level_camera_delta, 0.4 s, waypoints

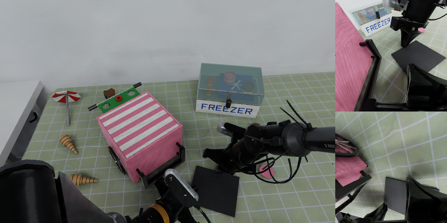R 123 593 292, -29 94 19, 92 33 -21, 0. L 40 576 220, 61 52 60, 62 15 -77, 0. Camera 606, -3 75 66, 100 5 0

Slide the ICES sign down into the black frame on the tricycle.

R497501491499499500500 L500500500
